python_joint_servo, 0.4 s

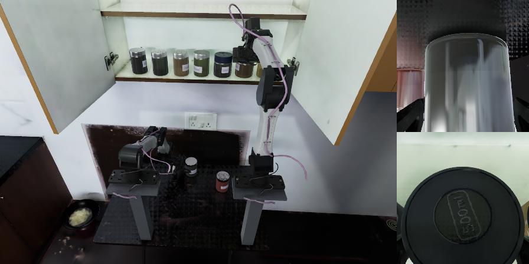R joints 7 94 112 -55 6 4, 445 -219 791, 80 0 -60, 0 -100 1, 89. L joints -6 204 134 1 52 -114, 448 75 60, 13 -81 -57, 99 14 2, 77. Camera -650 -41 1141, 81 4 -58, 5 -100 0
right.servo_j([0.126, 1.641, 1.952, -0.954, 0.103, 0.075])
right.gripper.move(0.089)
left.servo_j([-0.111, 3.556, 2.332, 0.015, 0.913, -1.995])
left.gripper.move(0.077)

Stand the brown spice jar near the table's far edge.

right.servo_j([0.208, 1.481, 1.811, -1.092, 0.168, 0.215])
right.gripper.move(0.090)
left.servo_j([-0.114, 3.397, 2.146, 0.052, 0.920, -1.986])
left.gripper.move(0.036)
